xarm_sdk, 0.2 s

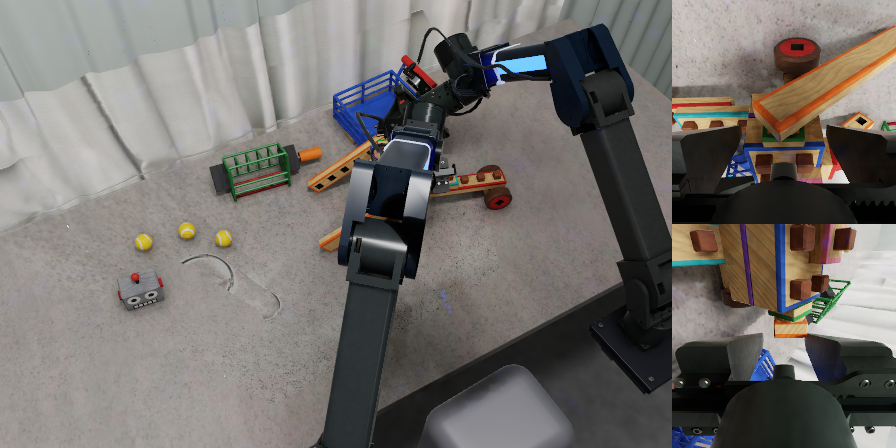R 540 -171 124, 34 71 -61, 23 57 79, 44. L 424 -113 123, 43 -17 -89, 38 93 1, 75. Camera -169 354 1037, 51 -29 -81, -51 -86 -1
right.set_servo_cartesian([539.8, -171.3, 123.9, 127.9, 1.7, 156.0])
right.set_gripper_position(448)
left.set_servo_cartesian([423.7, -113.3, 122.8, 179.3, 27.6, 157.5])
left.set_gripper_position(765)

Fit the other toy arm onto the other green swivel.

right.set_servo_cartesian([535.2, -164.3, 124.1, 127.3, 0.3, 156.9])
right.set_gripper_position(461)
left.set_servo_cartesian([434.3, -117.0, 129.0, 180.2, 30.1, 159.0])
left.set_gripper_position(786)
